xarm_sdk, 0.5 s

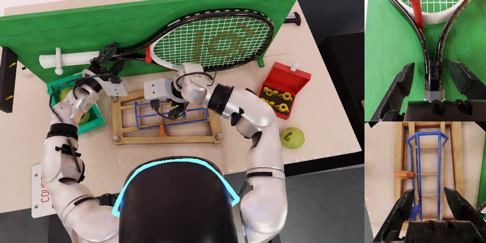R 313 4 73, -2 34 -94, 100 1 -1, 59. L 446 128 157, 77 -63 -6, -5 2 -100, 60. Camera 59 -4 692, 31 -4 -95, -11 -99 0
right.set_servo_cartesian([313.4, 4.1, 73.4, -179.3, -19.9, 90.6])
right.set_gripper_position(615)
left.set_servo_cartesian([446.2, 127.6, 157.3, -93.2, -1.0, -129.0])
left.set_gripper_position(622)

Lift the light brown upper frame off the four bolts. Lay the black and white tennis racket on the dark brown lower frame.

right.set_servo_cartesian([313.5, 4.7, 72.0, -179.3, -19.9, 90.6])
right.set_gripper_position(9)
left.set_servo_cartesian([446.7, 125.7, 154.7, -93.7, -0.7, -128.9])
left.set_gripper_position(0)
